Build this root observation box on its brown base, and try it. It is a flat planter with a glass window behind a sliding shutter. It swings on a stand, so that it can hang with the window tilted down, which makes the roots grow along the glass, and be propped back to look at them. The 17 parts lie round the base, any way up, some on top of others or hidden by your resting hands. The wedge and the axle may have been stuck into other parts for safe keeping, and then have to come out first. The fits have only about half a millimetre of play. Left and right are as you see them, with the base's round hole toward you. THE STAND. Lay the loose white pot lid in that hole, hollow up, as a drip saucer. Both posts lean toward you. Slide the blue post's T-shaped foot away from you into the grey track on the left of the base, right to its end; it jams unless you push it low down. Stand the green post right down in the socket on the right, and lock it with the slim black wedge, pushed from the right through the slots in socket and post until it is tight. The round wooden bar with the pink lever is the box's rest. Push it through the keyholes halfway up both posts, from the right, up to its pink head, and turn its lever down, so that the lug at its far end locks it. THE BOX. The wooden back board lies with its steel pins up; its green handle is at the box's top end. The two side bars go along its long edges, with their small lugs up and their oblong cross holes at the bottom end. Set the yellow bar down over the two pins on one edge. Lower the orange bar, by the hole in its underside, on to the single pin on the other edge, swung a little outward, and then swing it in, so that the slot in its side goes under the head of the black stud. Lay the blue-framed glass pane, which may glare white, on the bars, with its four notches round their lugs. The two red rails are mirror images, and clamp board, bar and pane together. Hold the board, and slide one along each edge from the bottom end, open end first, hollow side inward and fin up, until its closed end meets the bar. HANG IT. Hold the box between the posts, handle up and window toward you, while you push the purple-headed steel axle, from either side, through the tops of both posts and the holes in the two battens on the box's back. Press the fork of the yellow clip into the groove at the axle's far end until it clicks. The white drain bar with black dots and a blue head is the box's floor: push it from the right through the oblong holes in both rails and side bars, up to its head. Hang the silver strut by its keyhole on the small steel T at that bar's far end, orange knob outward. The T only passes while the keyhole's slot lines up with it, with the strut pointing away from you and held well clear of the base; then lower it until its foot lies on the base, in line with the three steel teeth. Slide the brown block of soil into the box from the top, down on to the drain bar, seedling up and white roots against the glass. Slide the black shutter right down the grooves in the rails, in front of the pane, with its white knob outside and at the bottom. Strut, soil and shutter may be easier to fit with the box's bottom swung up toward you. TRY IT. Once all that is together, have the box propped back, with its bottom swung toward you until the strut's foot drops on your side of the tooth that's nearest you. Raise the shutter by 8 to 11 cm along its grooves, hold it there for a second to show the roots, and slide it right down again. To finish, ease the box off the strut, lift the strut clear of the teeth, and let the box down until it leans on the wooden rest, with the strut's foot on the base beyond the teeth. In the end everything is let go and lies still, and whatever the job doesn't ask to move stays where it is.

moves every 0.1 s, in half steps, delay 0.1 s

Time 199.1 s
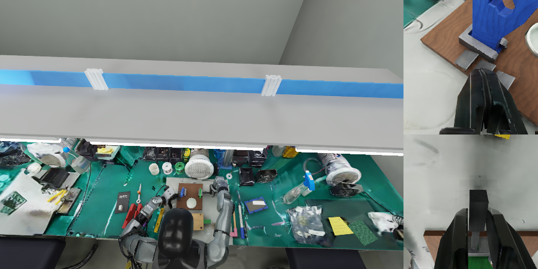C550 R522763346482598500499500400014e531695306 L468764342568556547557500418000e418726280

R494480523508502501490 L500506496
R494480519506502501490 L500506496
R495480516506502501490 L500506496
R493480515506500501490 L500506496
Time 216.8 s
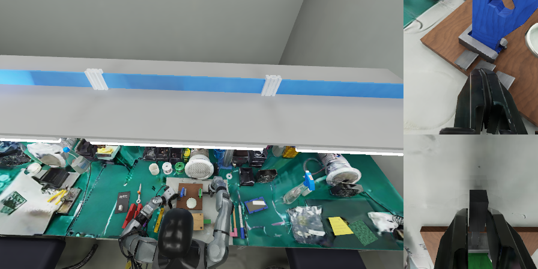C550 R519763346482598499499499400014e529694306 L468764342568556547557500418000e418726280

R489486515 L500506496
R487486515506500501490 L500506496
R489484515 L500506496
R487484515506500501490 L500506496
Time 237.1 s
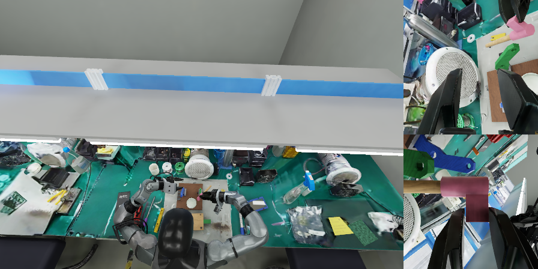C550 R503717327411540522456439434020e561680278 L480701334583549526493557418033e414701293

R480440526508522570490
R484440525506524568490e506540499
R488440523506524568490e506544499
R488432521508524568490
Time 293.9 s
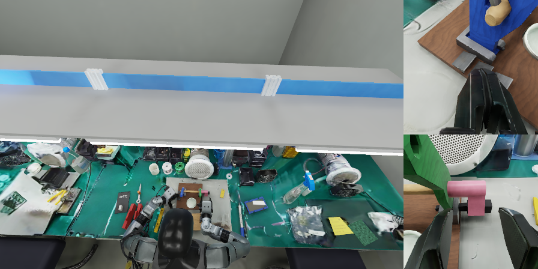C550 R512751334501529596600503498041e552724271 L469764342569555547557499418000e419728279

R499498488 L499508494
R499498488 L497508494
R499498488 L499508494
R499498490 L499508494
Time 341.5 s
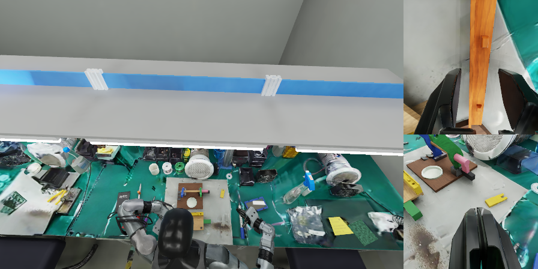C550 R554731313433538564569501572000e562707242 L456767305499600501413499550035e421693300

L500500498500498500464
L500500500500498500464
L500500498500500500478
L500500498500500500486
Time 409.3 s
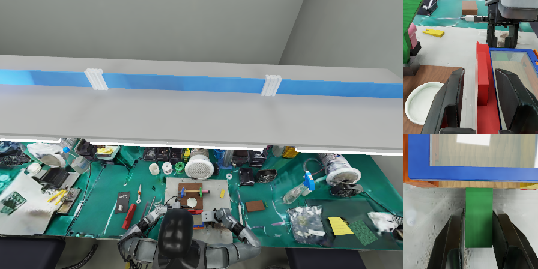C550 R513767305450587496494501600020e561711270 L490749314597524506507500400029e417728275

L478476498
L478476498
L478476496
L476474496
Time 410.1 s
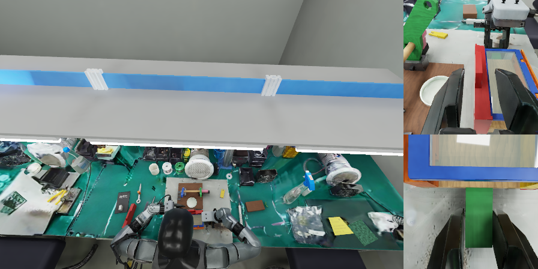C550 R513767305450587496494501600020e561711270 L482742313597524506507500400029e411721272

hold
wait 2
L458494520510486497500
L417490537520472496500
L385486540522458498500
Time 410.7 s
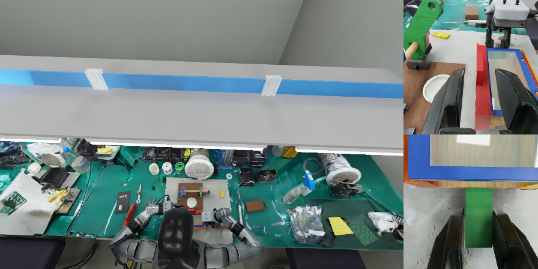C550 R513767305450587496494501600020e561711270 L478742314597523511511502401029e410720270

L378480533520454496500
L373478519514452495500
L371476513511448493500
L370478503508446495500
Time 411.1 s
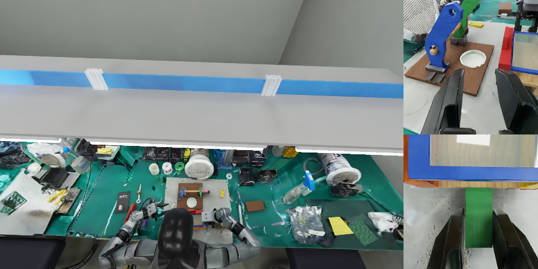C550 R513767305450587496494501600020e561711270 L457742316590521538537507407029e406713258

L369478499506444495500
L369482489504442496500
L368486483502440496500
L369496471498438498500
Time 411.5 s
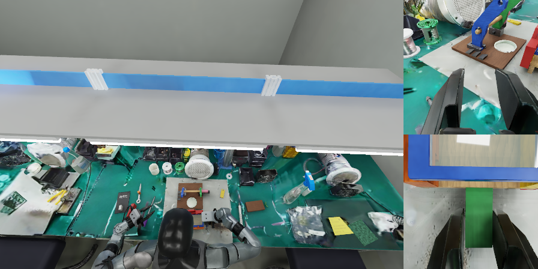C550 R513767305450587496494501600020e561711270 L435740314573519566566506425029e407707246

L370502465496436498500
L378514456494434499500
L381524452492434497500
L395550451488436497500
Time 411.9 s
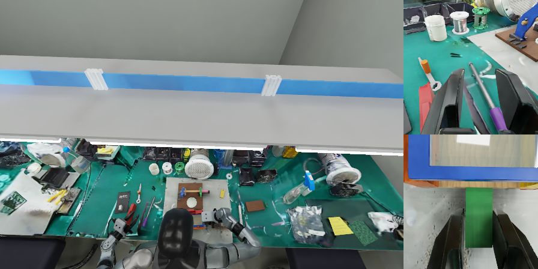C550 R513767305450587496494501600020e561711270 L414741307543519588590502456029e410705236

L401574452486438497500
L439560465488460499500
L472536478490482501500
L493516487492496501500
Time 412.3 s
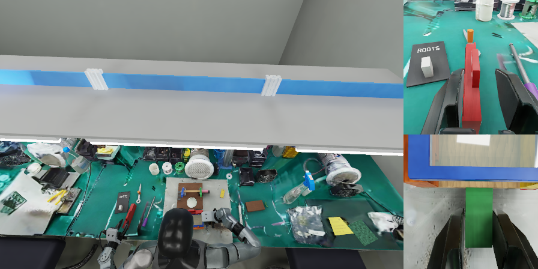C550 R513767305450587496494501600020e561711270 L400749301515522596599498485029e414709232

L495510488494498501500
L495510488494498501500
L495510488494498503500
L495510488494498503500
L497510488494498501500
L495510490494498501500
L497510490494498501500
L497510488494498501500
L497510488
L497510488494498503500
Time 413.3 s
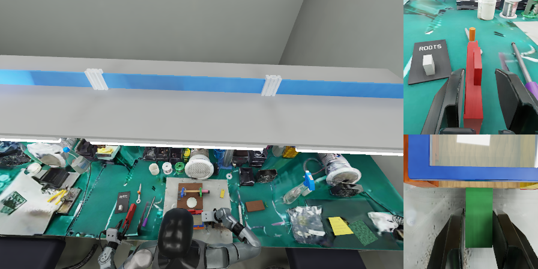C550 R513767305450587496494501600020e561711270 L400749301514523596599498486029e414709232

L497510488494498503500
L498512496494500501500
L500514504494500501500
L499516508494500501500
L499516508494498501500
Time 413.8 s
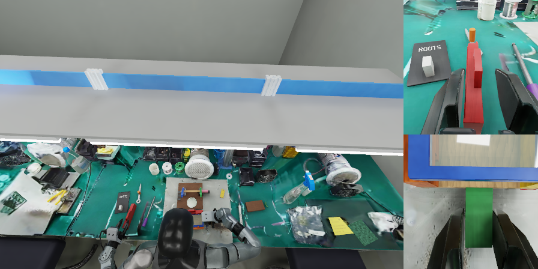C550 R513767305450587496494501600020e561711270 L400750303514522596599498486029e414709232

L501516506494498503500
L500516504492498503500
L500514504494500503500
L500514504
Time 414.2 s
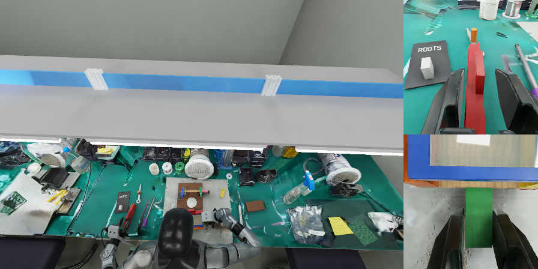C550 R513767305450587496494501600020e561711270 L400750305513523596599498487029e414710233

L500514504
L498514500492500501500
L498514500494500501500
L498512500
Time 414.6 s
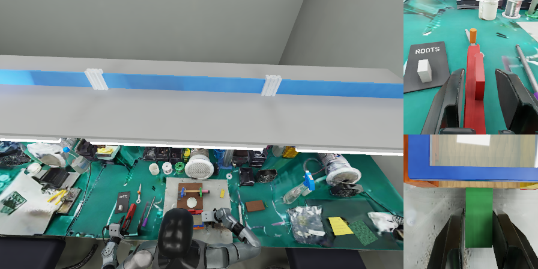C550 R513767305450587496494501600020e561711270 L400751307514523596599498486029e413711235

L498512498
L498514496494498503500
L498512498494498503500
L498512500494500503500
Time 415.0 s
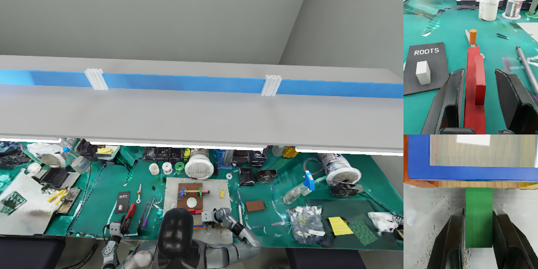C550 R513767305450587496494501600020e561711270 L400751308513523596599498487029e413711235

L500512500
L500512500
L498514498494500501500
L498512500
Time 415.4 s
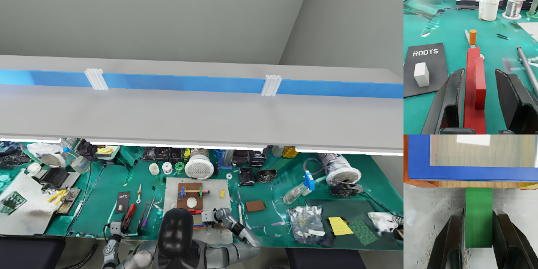C550 R513767305450587496494501600020e561711270 L401752309514523596599498486029e413712236

L498512500
L498512498
L498510496
L495510492
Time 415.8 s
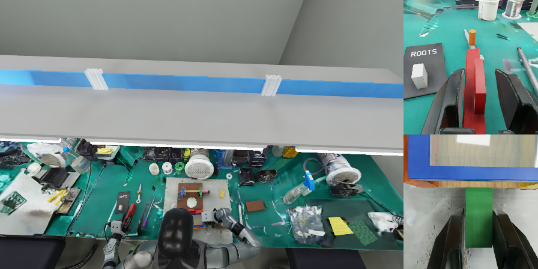C550 R513767305450587496494501600020e561711270 L401752311514523596599498486029e412712237

L495510492
L497510492
L497510492
L497508492
L497508492
L497508492
L497508494
L497508494
L497508494
L497508492
L497508492
L497510492
L497508492
L497506494
L500504496
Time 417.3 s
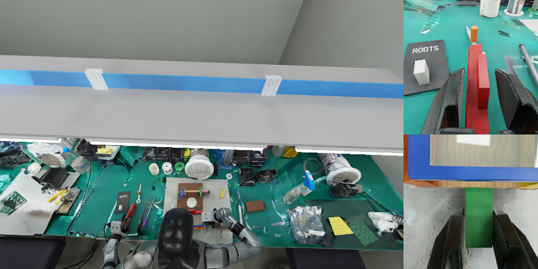C550 R513767305450587496494501600020e561711270 L400753310513525596599498487029e412712237

L500504496
L500504496
L500504496
L500504496
L500504496
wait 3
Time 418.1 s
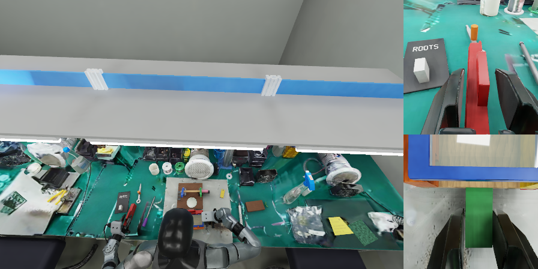C550 R513767305450587496494501600020e561711270 L400754310513525596599498487029e413712236

L500500500500500500470
L500500500500500500470
L500500498500500500484
L500502498498500500492
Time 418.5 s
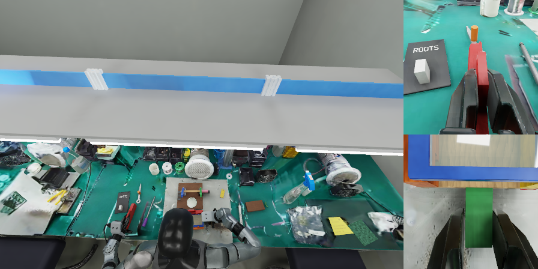C550 R513767305450587496494501600020e561711270 L400753310513525596599498487008e413712236

L500502498498500500492
L500502498498500500492
hold
hold
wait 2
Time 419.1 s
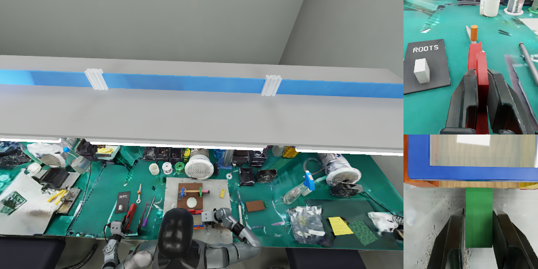C550 R513767305450587496494501600020e561711270 L400753309513525596599498487008e412711236

L500482500
L500462498
L500446500
L499432508508496497492
L514434517510520497492
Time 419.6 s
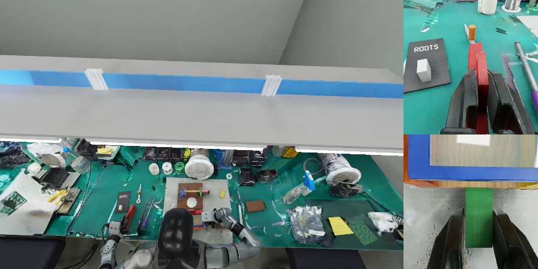C550 R513767305450587496494501600020e561711270 L401749307514530594599498486008e411706235

L526440520510544497492
L552450522510560497492
L570460516508560497492
L597470506508562497492
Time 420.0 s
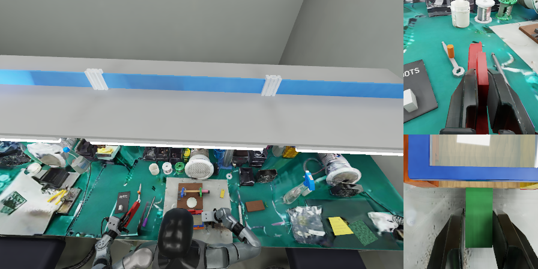C550 R513767305450587496494501600020e561711270 L407741310539528588592497460008e408701238

L612476496506562497492
L625484479508562499492
L628490467508562499492
L624500451508560499492
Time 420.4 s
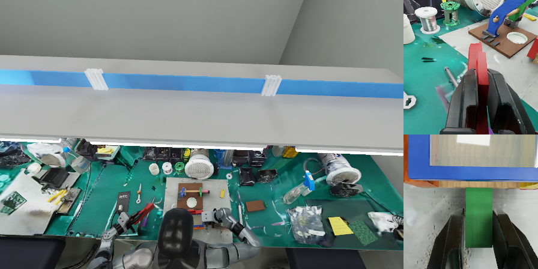C550 R513767305450587496494501600020e561711270 L426739308569526568571497429008e406700242

L619506441506562497492
L610520430506564497492
L602528425506566497492
L574548433504566498492
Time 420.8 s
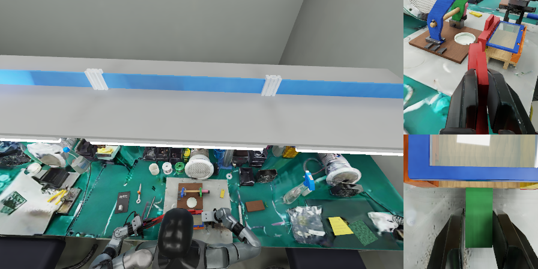C550 R513767305450587496494501600020e561711270 L446741298589525538540498408008e406703245

L553562443502566498492
L525548466500542498492
L512526475498520500492
L503504486
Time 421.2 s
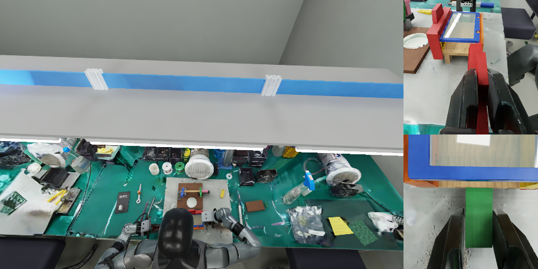C550 R513767305450587496494501600020e561711270 L455750291597524508508499400008e407712250

L504496498
L504494502
L504492504
L504492504
L504492504
L504492504
L504492504
L504494504
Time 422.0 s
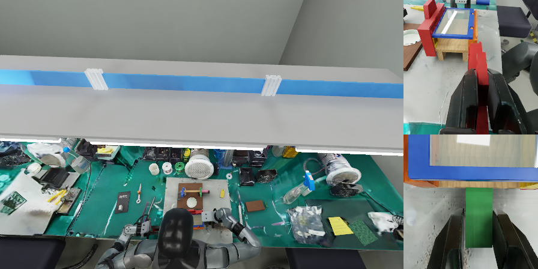C550 R513767305450587496494501600020e561711270 L455750289597525506507498400008e407712250

L502496502
hold
hold
L500498504
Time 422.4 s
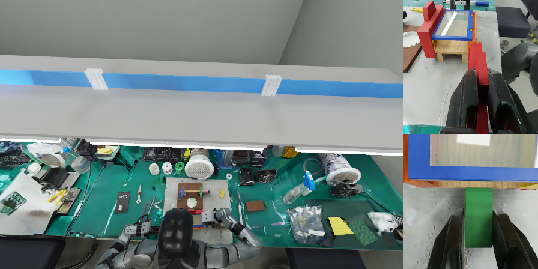C550 R513767305450587496494501600020e561711270 L455750289597524506506499400008e407712250

L500498504
L502496502
L504496502
L508494503
L508496503
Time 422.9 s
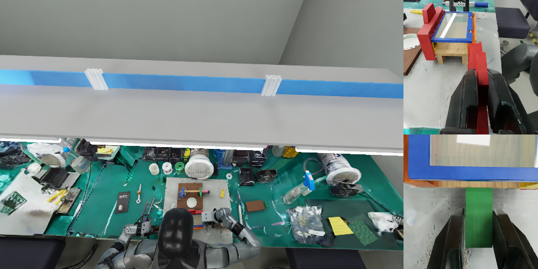C550 R513767305450587496494501600020e561711270 L456750289597524505506500400008e407712250

L508498501
L506498499
L506498499
L506498499
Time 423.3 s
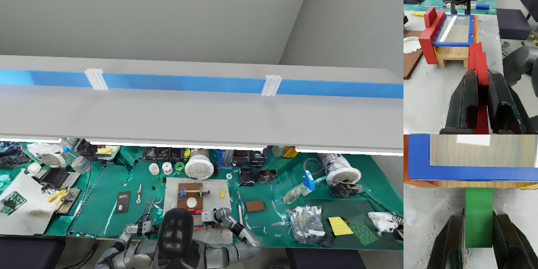C550 R513767305450587496494501600020e561711270 L457749290597523506506500400008e407712250

L508500499500500498492
L504500498
hold
hold
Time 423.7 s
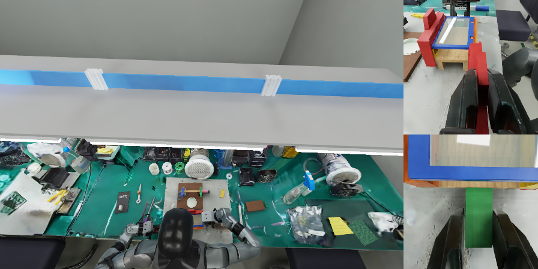C550 R513767305450587496494501600020e561711270 L458748289597523506506499400008e407712250

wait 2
L504500500
L506502501
L508502501
L510502499
L510500499
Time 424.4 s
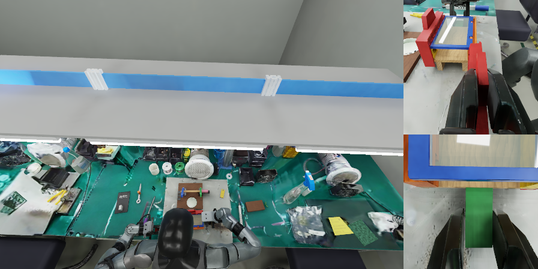C550 R513767305450587496494501600020e561711270 L459749289597523506506499400008e407712250

L510500501
L510500501
L510500501
L508498499
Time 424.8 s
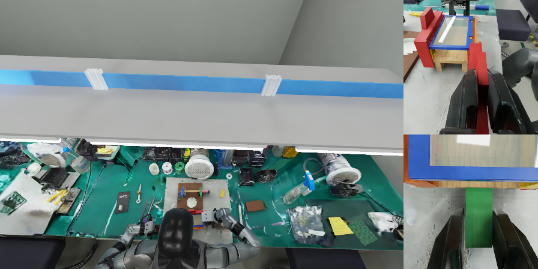C550 R513767305451587496494501600020e561711270 L460749289597523506506499400008e407712250

L508498499
L510498501
L508498501
L508498499
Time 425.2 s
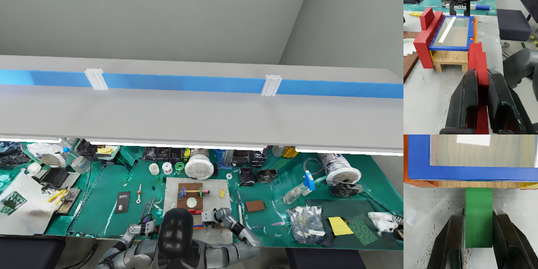C550 R513767305451587496494501600020e561711270 L461749289597523506507499400008e407713250

L510500499
L508498499
L506498499
hold
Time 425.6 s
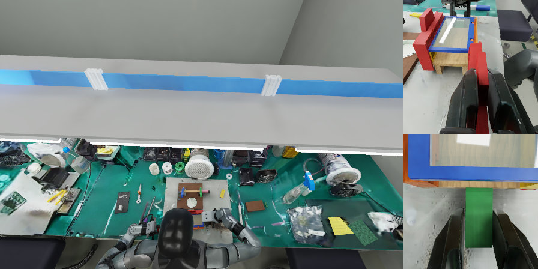C550 R513767305451587496494501600020e561711270 L462749290597523506507499400008e407713250

hold
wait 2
L514500501
L524500502
L520500500
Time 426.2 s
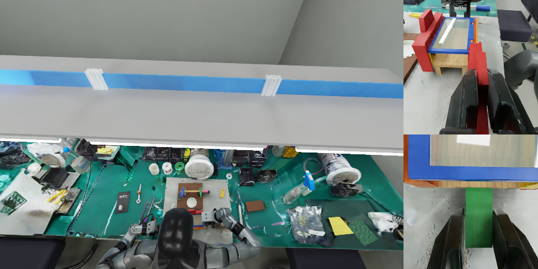C550 R513767305451587496494501600020e561711270 L463749290597523506507499400008e407713250

L520500498
L522500500
L522500500
L522502500
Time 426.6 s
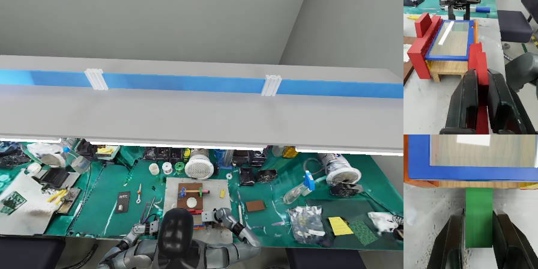C550 R513767305451587496494501600020e561711270 L467749290597523506506499400008e408715251

L520502500
L520502500
L516502499
L516502499
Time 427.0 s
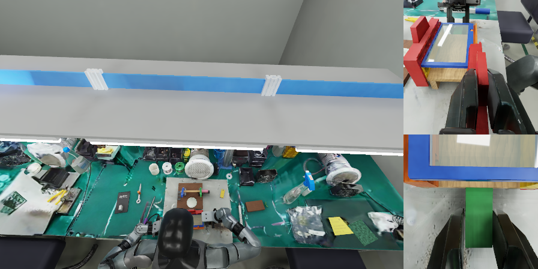C550 R513767305451587496494501600020e561711270 L470749290597523506506500400008e408716251

L514502499
L514502501
L512502501
L512502499
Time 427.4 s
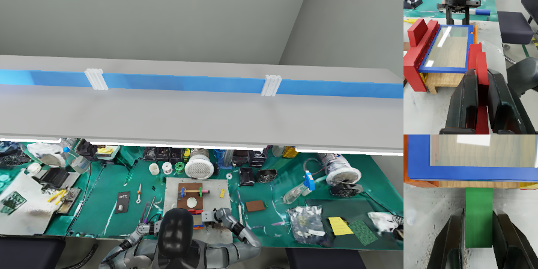C550 R513767305451587496494501600020e561711270 L472749290597523506506500400008e408717252

L512502499
L510502499
L508502499
L508502499
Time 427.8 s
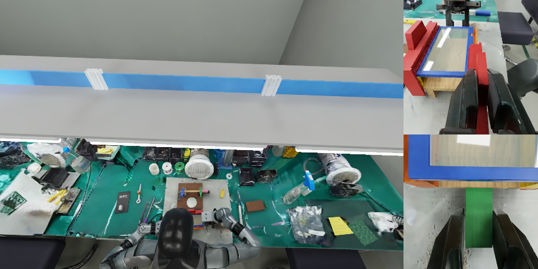C550 R513767305451587496494501600020e561711270 L474749290597523506506500400008e409717252

L510502499
L510502501
L510502499
L510502499
